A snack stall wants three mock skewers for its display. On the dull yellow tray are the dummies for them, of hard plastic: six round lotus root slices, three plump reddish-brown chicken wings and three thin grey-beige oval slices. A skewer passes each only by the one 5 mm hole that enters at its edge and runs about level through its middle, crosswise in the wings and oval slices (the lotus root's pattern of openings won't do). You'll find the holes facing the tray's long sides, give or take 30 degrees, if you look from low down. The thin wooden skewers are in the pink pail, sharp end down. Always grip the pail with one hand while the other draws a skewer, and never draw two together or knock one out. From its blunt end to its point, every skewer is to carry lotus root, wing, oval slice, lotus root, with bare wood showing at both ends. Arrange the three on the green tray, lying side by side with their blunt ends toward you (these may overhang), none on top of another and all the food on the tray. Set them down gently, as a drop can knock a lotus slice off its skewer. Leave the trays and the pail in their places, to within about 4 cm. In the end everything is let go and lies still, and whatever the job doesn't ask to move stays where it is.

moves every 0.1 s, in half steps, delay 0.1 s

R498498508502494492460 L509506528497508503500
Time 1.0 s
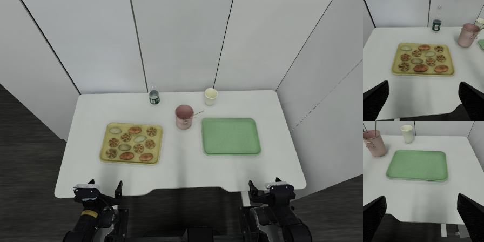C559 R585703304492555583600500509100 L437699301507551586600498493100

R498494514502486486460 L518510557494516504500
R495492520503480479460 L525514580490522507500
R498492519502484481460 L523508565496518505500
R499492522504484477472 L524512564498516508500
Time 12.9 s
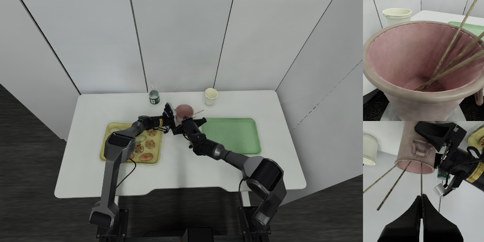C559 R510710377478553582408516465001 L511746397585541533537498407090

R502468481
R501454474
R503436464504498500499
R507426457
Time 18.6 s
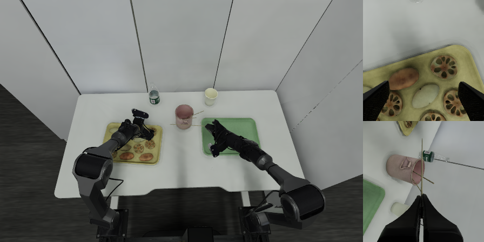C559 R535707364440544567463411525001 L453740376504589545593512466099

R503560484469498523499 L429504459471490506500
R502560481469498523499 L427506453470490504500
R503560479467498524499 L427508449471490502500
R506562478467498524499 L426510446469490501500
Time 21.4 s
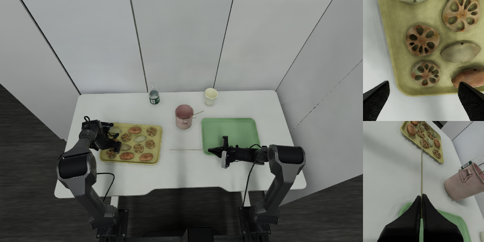C559 R540740350414541531498438578001 L417745351501600498599499485099

R496504485492500507499
R498504486492500507499
R499502488493500506499
R499500493
hold
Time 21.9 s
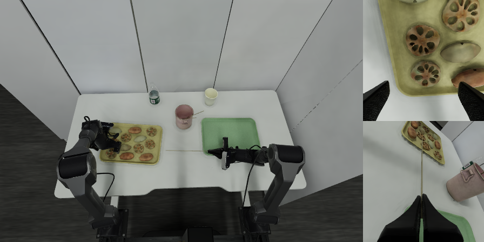C559 R540740348413540529500440580001 L417745351501600498599499485099

hold
hold
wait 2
L503516499500502500470
L504530500500504500470
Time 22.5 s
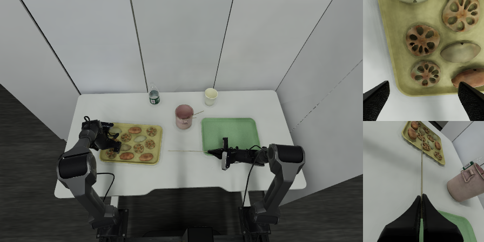C559 R540740348413539529500441580001 L417745351501600498599498485086

L507536499500504500482
L505536498
L506530496
L506526496
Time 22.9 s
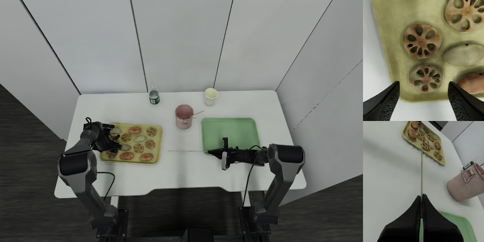C559 R540740348413539529500441580001 L417750351501600497599498484069

L506518496
L506518496
L505520498
L506524496
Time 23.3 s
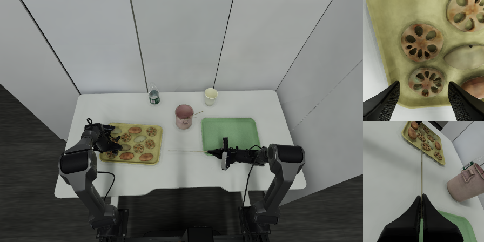C559 R540740348413539529500441580001 L417752351501600498599498484069

L506522496
L506514496
L506508496
L506506496
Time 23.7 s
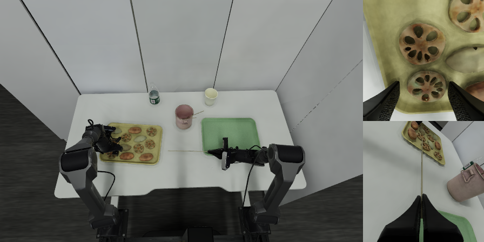C559 R540740348413539529500441580001 L417754351501600497599498484069

L506506496
L506506496
L504504495
L502504496
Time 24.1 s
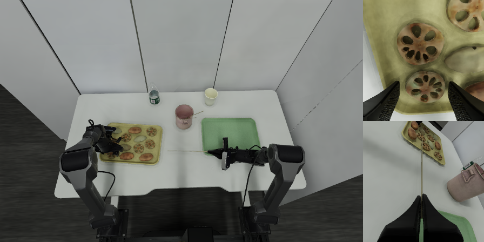C559 R540740348413539529500441580001 L417755351501600497599498483069

hold
hold
hold
L500500500500502500495
L500500500500502500495
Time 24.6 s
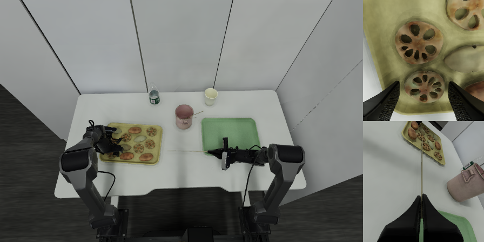C559 R540740348413539529500441580001 L418755350501600498599498483067

L500500500500500500495
L500500500500500500495
L501500498500500500495
L501500498500500500495
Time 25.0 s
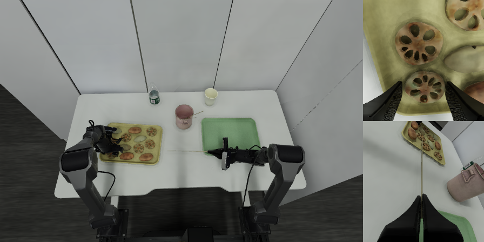C559 R540740348413539529500441580001 L417755351501600498598498483060

L501500498500500500495
L501500498500500500495
L501500498500500500495
L501500498500500500495
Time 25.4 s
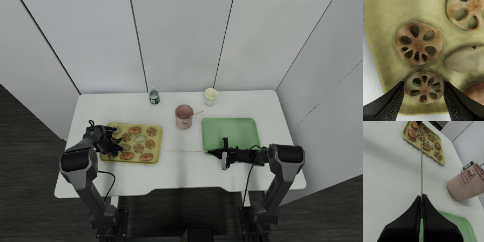C559 R540740348413539529500441580001 L417755351501600498598499483056

L501500498500500500495
L503464499500500500508
L504428500500502500500
L525422507502518501500
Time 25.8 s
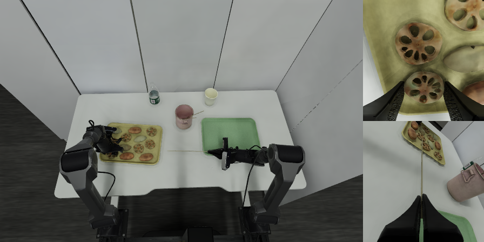C559 R540740348413539529500441580001 L418752350501600497598498482056

L544432518505532502500
L558452522508542502500
L559462520508546502500
L555466519508546502500
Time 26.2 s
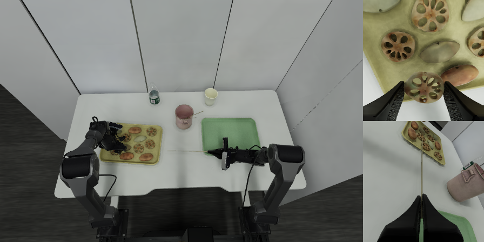C559 R540740348413539529500441580001 L427745351501600499593499463056

L553468518508548502500
L552468517508548502500
L550470516508548502500
L546472515508546502500
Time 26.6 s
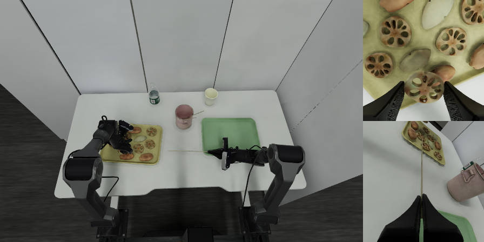C559 R540740348413539529500441580001 L436742352501600500580499439056

L545474512508546502500
L543476511508548502500
L543478511508548502500
L542482510508548502500
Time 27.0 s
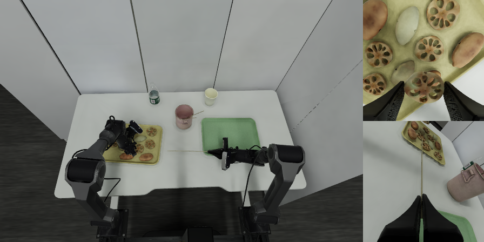C559 R540740348413539529500441580001 L444741352501600502561500421056

L542484510506548501500
L543488511507548499500
L546492510507548499500
L552498511507548499500
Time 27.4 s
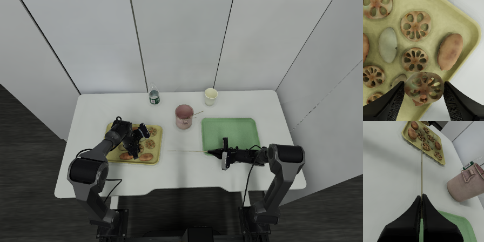C559 R540740348413539529500441580001 L451741351502600502537501407056

L558504509505548498500
L564512505503546497500
L564514505503540497500
L554510507505530498500
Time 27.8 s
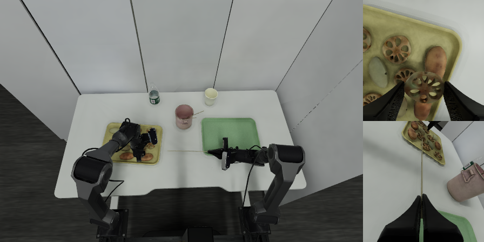C559 R540740348413539529500441580001 L460744349503600501512500401056

L546504510503522497500
L539498511501514498500
L534496511501510498500
L531496510501506498500
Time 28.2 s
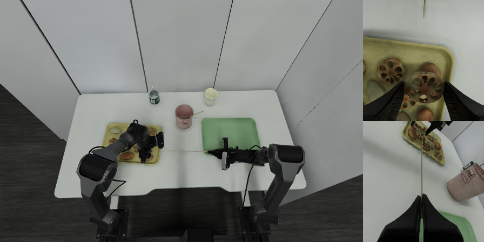C559 R540740348413539529500441580001 L467745349504600501501501400056

L525496507501506498500
L523494508498504499500
L523494508498504499500
L521494507498504499500
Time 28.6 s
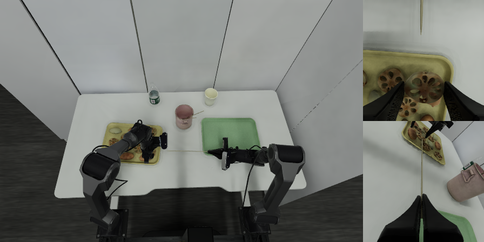C559 R540740348413539529500441580001 L470745349505600499498500400056

L519496506
L512494508
L507494508
L505492509
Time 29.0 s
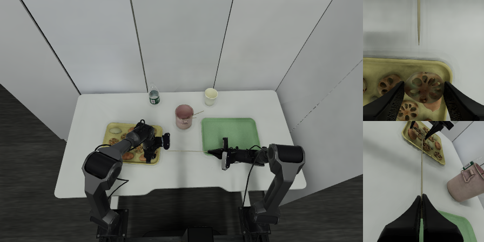C559 R540740348413539529500441580001 L472746348505600499496499400056

L505492509
L505492509
L505492509
L504494506
L503498503
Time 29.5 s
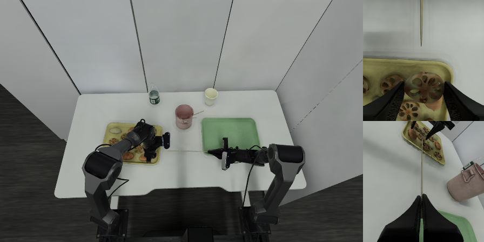C559 R540740348413539529500441580001 L472745349505600499496499400056

L501500503
hold
hold
hold
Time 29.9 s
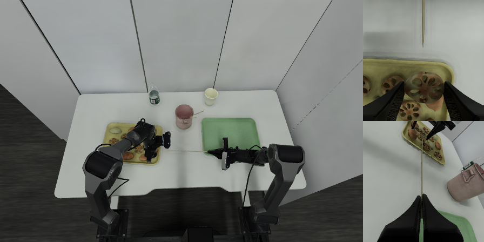C559 R540740348413539529500441580001 L473745350505600499496499400056

L505492504503500499500
L512486508507498499500
L517486506504498500500
L518488504502498501500
L513490506
L510496502497500501500
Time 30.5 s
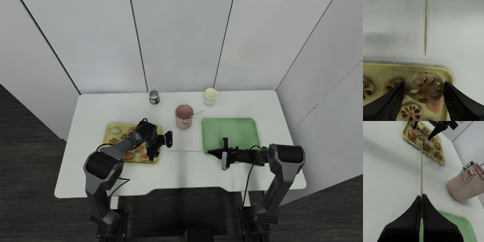C559 R540740348413539529500441580001 L476743350506600500497501400056

L508500502
L504500500
hold
hold
